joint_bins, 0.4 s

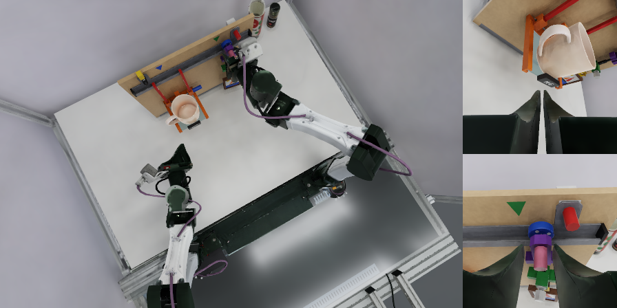R joints 27 99 74 24 28 1, 506 -135 294, 100 -2 0, -2 -100 -1, 33. L joints -26 74 22 45 -13 -57, 354 148 161, 97 -21 -12, -2 -58 81, 3. Camera 166 55 958, 10 -6 -99, -49 -87 1

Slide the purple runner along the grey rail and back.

132 131 131 127 132 128 97 128 128 128 128 128 128 8
